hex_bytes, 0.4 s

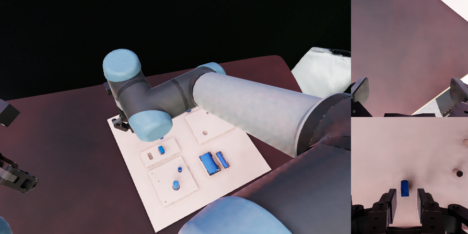R -111 699 346, 0 100 0, 89 0 45, 24. L -284 440 130, 2 100 4, 89 0 -46, 85. Camera 759, 0 88 48, 100 0 0

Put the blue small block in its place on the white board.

7F880A802800800800B82800800800800800800001
